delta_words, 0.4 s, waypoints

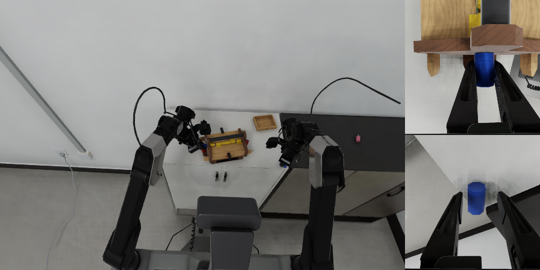R 361 904 470, -1 100 2, 55 -1 83, 38. L 2 853 519, 58 81 10, 19 -2 -98, 18. Camera 927, 0 83 56, 100 0 0

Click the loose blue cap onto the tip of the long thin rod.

R left 1 down 9 near 3 tipnear 1 close 38 L right 0 tipaway 0 close 12
